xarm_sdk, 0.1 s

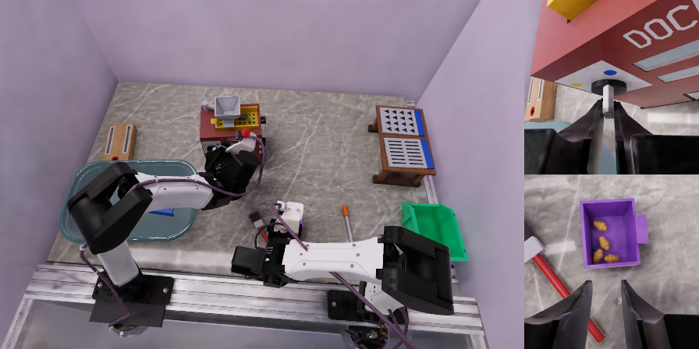R 152 -88 66, 79 -16 -59, -14 -99 7, 27. L 373 141 110, 89 37 -27, 10 -74 -66, 8. Camera -104 -37 849, 49 3 -87, 7 -100 1
right.set_servo_cartesian([152.3, -88.0, 66.4, 173.0, -53.5, -2.6])
right.set_gripper_position(265)
left.set_servo_cartesian([373.4, 141.0, 110.0, -112.2, -44.2, -51.7])
left.set_gripper_position(79)

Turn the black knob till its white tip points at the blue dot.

right.set_servo_cartesian([160.0, -80.8, 90.3, 179.6, -57.2, -9.1])
right.set_gripper_position(280)
left.set_servo_cartesian([374.6, 142.6, 110.1, -110.0, -40.2, -52.7])
left.set_gripper_position(0)
